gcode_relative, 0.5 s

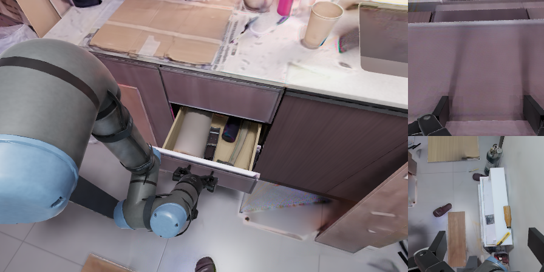R 264 -330 1011, 47 -1 -88, -1 -100 0, 88. L 478 459 139, 0 71 -71, -100 0 0, 80. Camera 610 197 898, -19 46 -87, 95 30 -5

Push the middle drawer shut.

T1 G91 G1 X0.0 Y0.0 Z0.0 A0.0 B0.0 C0.0 S87.6
T2 G91 G1 X0.2 Y29.8 Z-0.1 A0.0 B0.0 C0.0 S80.4
